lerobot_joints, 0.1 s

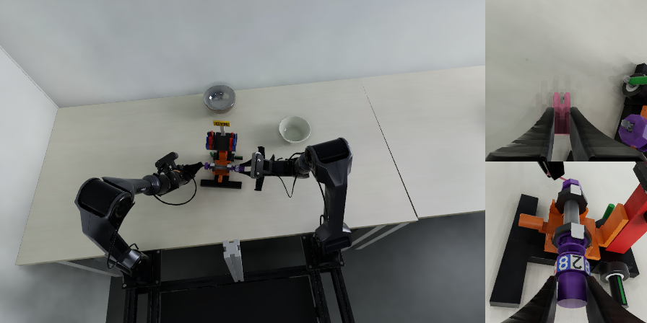R joints 14 118 -37 -67 -56 -4, 316 -65 58, 30 82 -49, 94 -18 29, 22. L joints -32 101 -35 -47 -11 -5, 329 142 47, 57 -19 -80, 27 -88 39, 12. Camera -156 -33 998, 47 -3 -88, -9 -100 -1
{"right_j1.pos": 13.6, "right_j2.pos": 118.0, "right_j3.pos": -37.1, "right_j4.pos": -67.0, "right_j5.pos": -56.4, "right_j6.pos": -4.1, "right_grip.pos": 22, "left_j1.pos": -32.0, "left_j2.pos": 100.9, "left_j3.pos": -35.2, "left_j4.pos": -47.0, "left_j5.pos": -10.9, "left_j6.pos": -5.2, "left_grip.pos": 12}

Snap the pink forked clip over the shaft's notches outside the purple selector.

{"right_j1.pos": 13.6, "right_j2.pos": 118.0, "right_j3.pos": -37.1, "right_j4.pos": -67.0, "right_j5.pos": -56.4, "right_j6.pos": -4.1, "right_grip.pos": 0, "left_j1.pos": -27.0, "left_j2.pos": 98.7, "left_j3.pos": -39.3, "left_j4.pos": -44.9, "left_j5.pos": 0.8, "left_j6.pos": -14.6, "left_grip.pos": 0}
